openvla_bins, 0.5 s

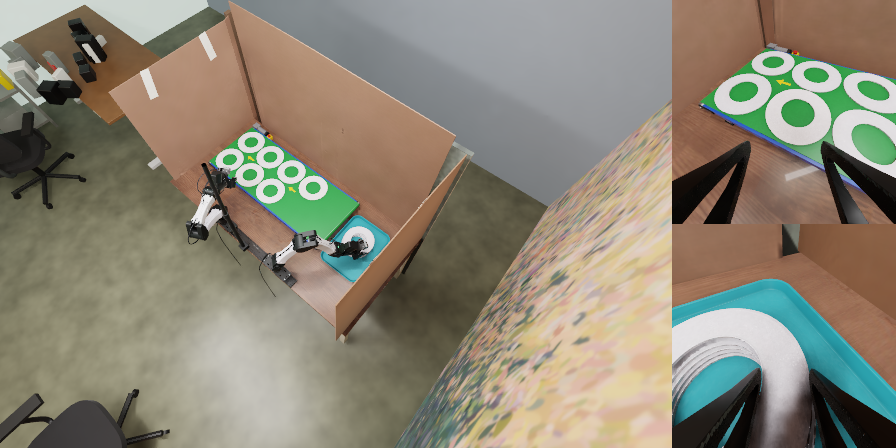R 176 164 2117, 75 2 66, 35 84 -42, 49. L -685 -302 2161, 22 -48 85, 97 23 -12, 72. Camera 2001, 0 -45 -89

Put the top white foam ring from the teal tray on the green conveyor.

117 108 102 127 120 133 123 128 128 128 128 128 128 197
